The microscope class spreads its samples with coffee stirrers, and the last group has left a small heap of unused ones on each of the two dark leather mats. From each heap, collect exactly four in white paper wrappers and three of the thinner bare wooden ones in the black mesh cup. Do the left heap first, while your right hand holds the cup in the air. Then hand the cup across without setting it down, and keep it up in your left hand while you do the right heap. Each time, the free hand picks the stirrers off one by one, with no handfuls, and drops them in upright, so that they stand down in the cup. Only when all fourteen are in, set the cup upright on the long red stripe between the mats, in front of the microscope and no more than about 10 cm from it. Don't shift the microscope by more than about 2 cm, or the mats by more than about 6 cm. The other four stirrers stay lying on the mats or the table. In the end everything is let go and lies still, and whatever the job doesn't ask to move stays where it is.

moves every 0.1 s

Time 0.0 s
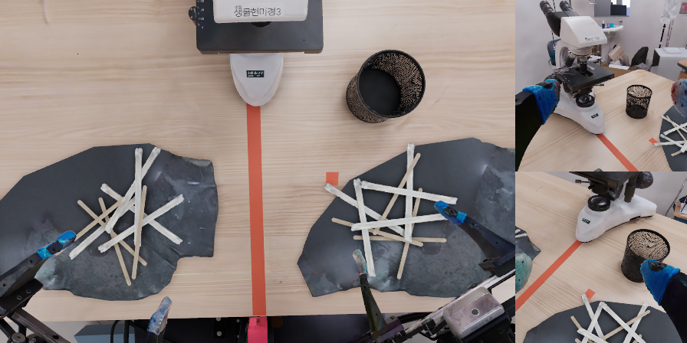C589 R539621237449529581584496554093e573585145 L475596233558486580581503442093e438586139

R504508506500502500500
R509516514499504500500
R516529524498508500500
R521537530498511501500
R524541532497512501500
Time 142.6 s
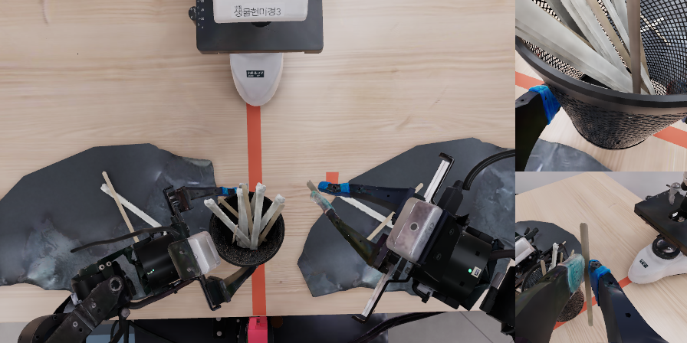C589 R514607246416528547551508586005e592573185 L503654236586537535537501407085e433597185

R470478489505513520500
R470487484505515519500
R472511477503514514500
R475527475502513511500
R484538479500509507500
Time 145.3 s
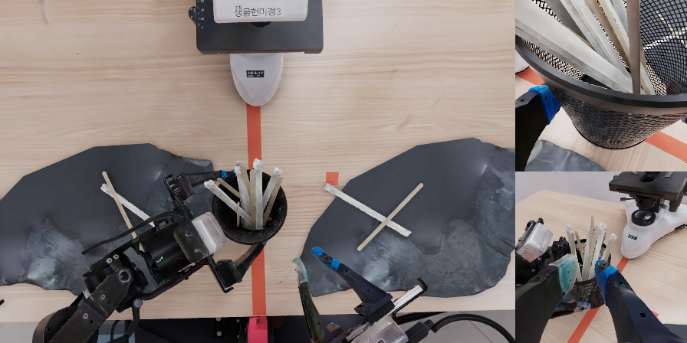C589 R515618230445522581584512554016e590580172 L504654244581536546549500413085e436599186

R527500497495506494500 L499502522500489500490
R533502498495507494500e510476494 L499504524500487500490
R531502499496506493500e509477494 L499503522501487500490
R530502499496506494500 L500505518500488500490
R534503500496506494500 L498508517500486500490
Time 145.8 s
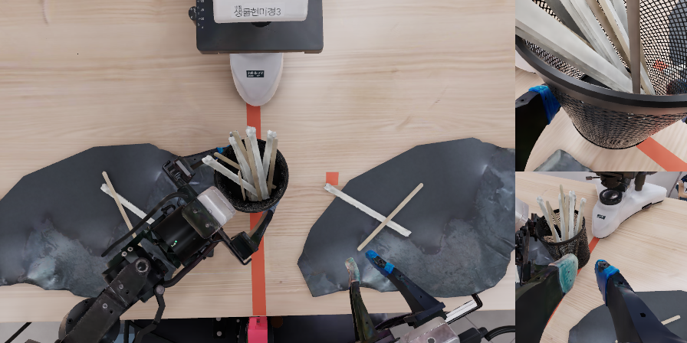C589 R530620230457534584590507543016e594569171 L504656254570536562566501425085e442602186

R533504501496505494500 L498508516500487500490
R528504501497504495500 L499510514500485500490
R524504501497503496500 L498511515500483500490
R516503501498502497500 L500509509499488500490
R506501501 L499509506500489500490
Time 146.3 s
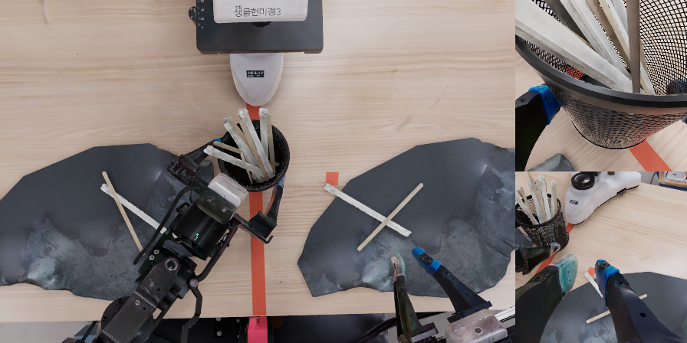C589 R541622230465540584593502538016e597561175 L504660260554536576582501442085e450606186

L497512507500487500490
L498510504499491499490
L499508502500492500490
L496507503501491500490
L498507501500494500490
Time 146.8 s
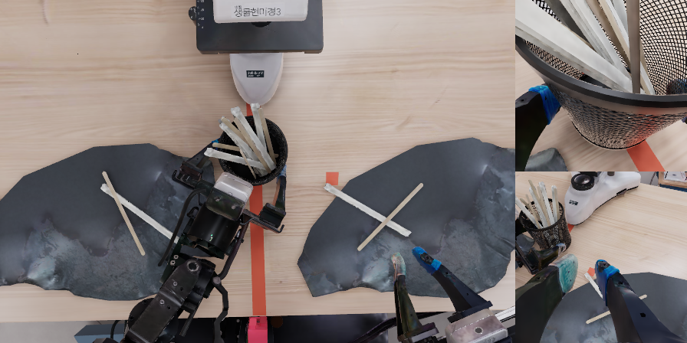C589 R541622231465540585593502538016e597560175 L503664261542536584589501455085e457607185

L498507500
L497506502
L498506502
L499505503
L498504504
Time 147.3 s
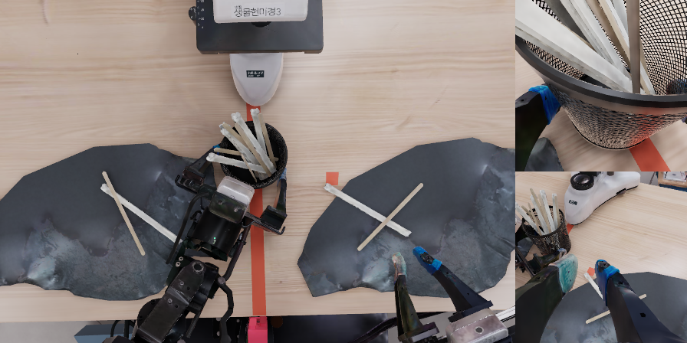C589 R541622231465540585593502538016e597560175 L503668260541536584590501456085e460608186

L498503504
L496503502
L496503502
L496502501
L496503501
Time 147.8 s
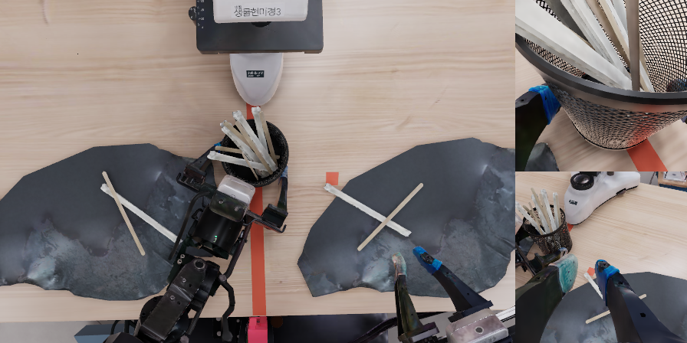C589 R541622231465540585593502538016e597560175 L504668261541535584590501456085e461608187

L496503501
L496502501
L497502500
L498502500
L498501500
L499501500499500500514
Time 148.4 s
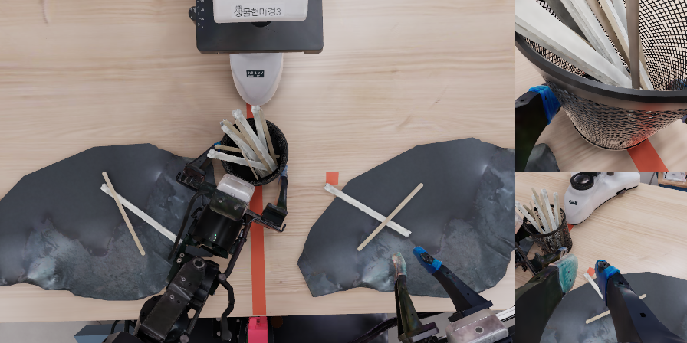C589 R541622231465540585593502538016e597560175 L504668261541535584590500456085e461608187

L499501500499500500509
L499501500500500500508
L501497501
L502497501
L502497501
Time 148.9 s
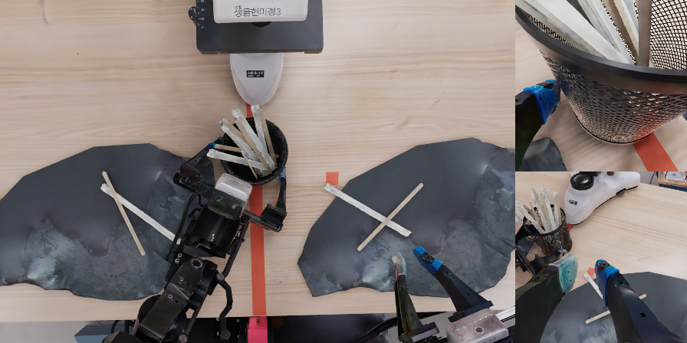C589 R541622231465540585593502538016e597560175 L502669261540537584590501457092e460607186

L499496495
L496494489
L489492477
L485491468
L489492474
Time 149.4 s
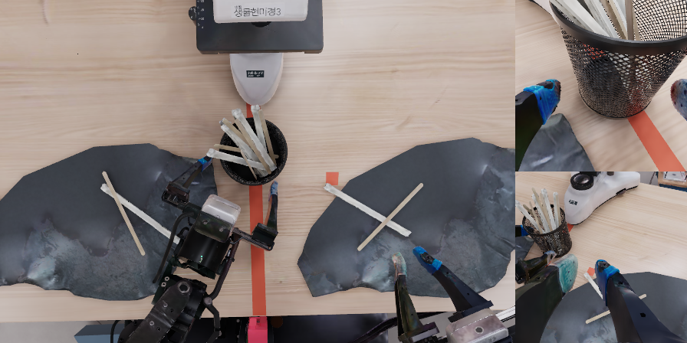C589 R541622231465540585593502538016e597560175 L499664254540535585590501457092e452607179

L490491474
L488488471
L489491474
L488488473
L487481471
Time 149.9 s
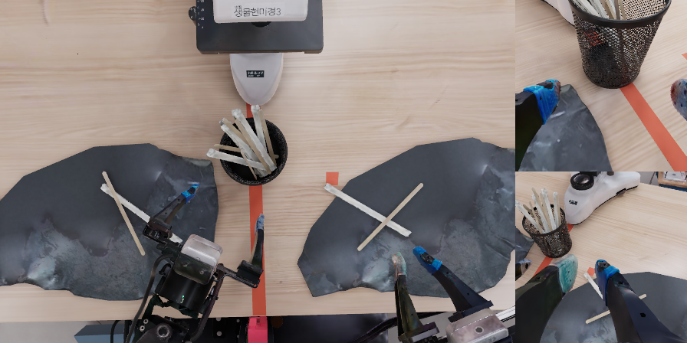C589 R541622231465540585593502538016e597560175 L493658242540535585590500457092e442604169

L487481472
L490483477
L495489488
L498497494
L499500498
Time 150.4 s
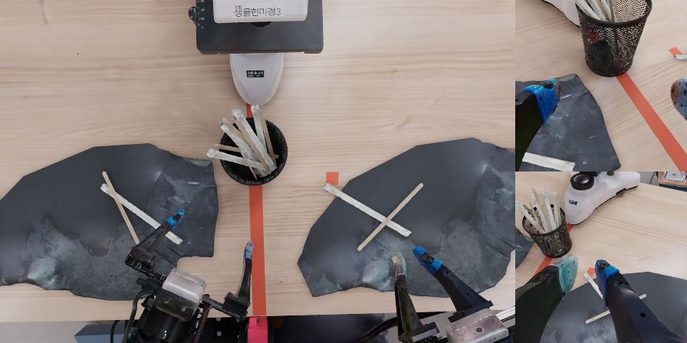C589 R541622231465540585593502538016e597560175 L490652235541535584590500457092e436599164

hold
hold
L500502499
L500501499
hold
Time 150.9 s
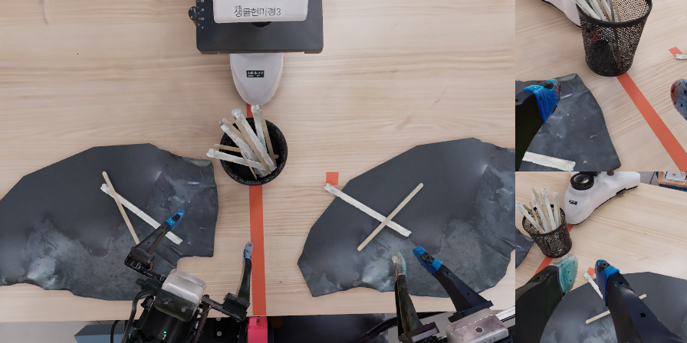C589 R541622231465540585593502538016e597560175 L490652235540535584590500457092e436599164

hold
hold
hold
hold
hold
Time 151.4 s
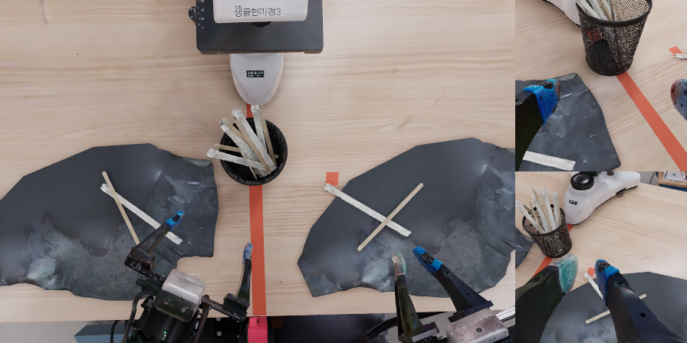C589 R541622231465540585593502538016e597560175 L490652235540535584590500457092e436599164

hold
hold
hold
hold
hold
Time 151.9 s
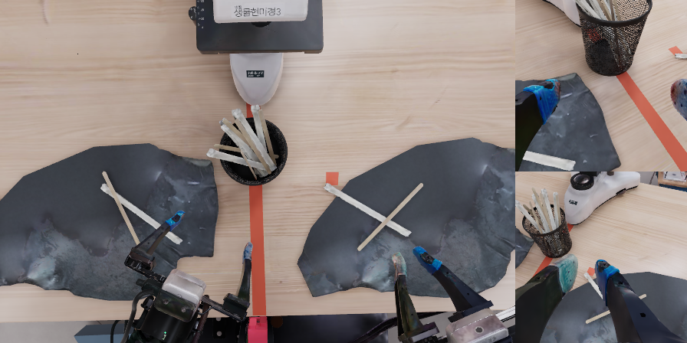C589 R541622231465540585593502538016e597560175 L490652235540535584590500457092e436599164

done
